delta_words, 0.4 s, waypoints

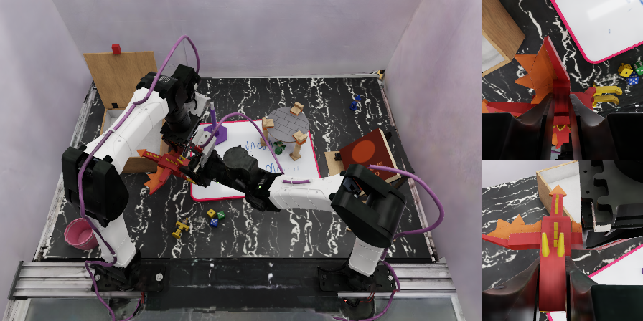R -144 742 424, -90 13 42, 42 -2 91, 20. L -163 754 484, 4 98 17, 90 4 -44, 16. Camera 930, 1 86 51, 100 -1 0

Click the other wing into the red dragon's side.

R right 6 up 1 away 11 tipaway 0 close 20 L right 1 away 2 tipaway 0 close 16
